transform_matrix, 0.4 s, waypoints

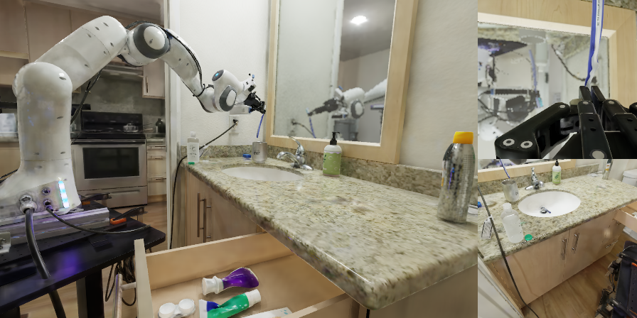R 908 -150 278, 90 -17 -41, 19 98 1, 7. Camera -207 -820 192, 80 59 -14, 60 -80 3
matrix: -0.403 0.185 0.896 0.908 0.083 0.983 -0.166 -0.150 -0.911 0.008 -0.412 0.278; gripper: 0.007

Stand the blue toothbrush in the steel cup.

matrix: -0.442 0.170 0.881 0.912 0.068 0.985 -0.156 -0.147 -0.894 -0.009 -0.447 0.212; gripper: 0.000
